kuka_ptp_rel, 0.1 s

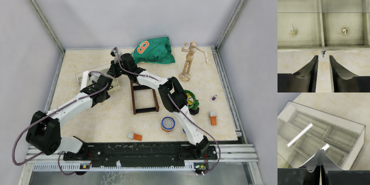R joints 41 139 110 9 -21 16, 458 187 122, 43 85 -30, 76 -52 -39, 0. L joints -29 79 50 -28 -32 -41, 312 215 97, 65 24 -72, 37 -93 2, 19. Camera -165 -23 952, 50 2 -87, 0 -100 -3

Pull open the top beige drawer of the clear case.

L: PTP_REL {A1 -1.06, A2 -0.74, A3 -0.59, A4 -0.57, A5 -0.65, A6 -0.99}
L: GRIP(15.8)
